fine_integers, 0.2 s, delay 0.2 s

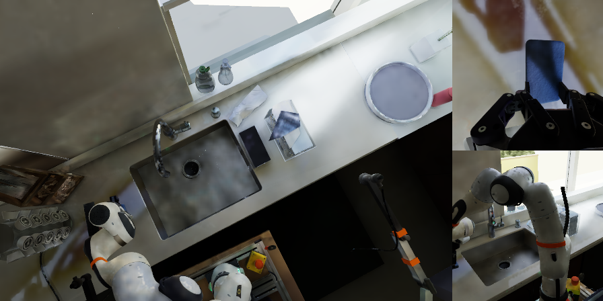R 511 312 67, 4 19 -98, 97 -22 0, 49. Camera 384 -181 1332, 13 -6 -99, -44 -90 0
51060,31216,6683,-23560,-18747,-2255,4948

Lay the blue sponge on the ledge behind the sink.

54661,27875,6862,-23330,-19599,-1772,973
